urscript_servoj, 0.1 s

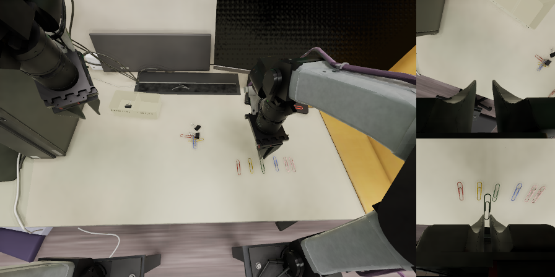R joints 9 98 68 -60 2 4, 261 -191 76, 0 -3 -100, 9 -100 3, 8. L joints -6 90 90 -70 -11 -26, 320 215 213, 36 15 -92, 38 -93 -1, 27. Camera 57 -5 544, 48 -8 -87, -7 -100 5
servoj([0.1609, 1.7169, 1.1953, -1.0548, 0.0284, 0.0662]) # right
rq_move(231) # right
servoj([-0.0968, 1.5733, 1.5774, -1.2204, -0.1891, -0.4501]) # left
rq_move(177) # left

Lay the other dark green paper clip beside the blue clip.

servoj([0.0269, 1.6699, 1.0959, -1.0204, 0.0201, -0.0224]) # right
rq_move(250) # right
rq_move(179) # left
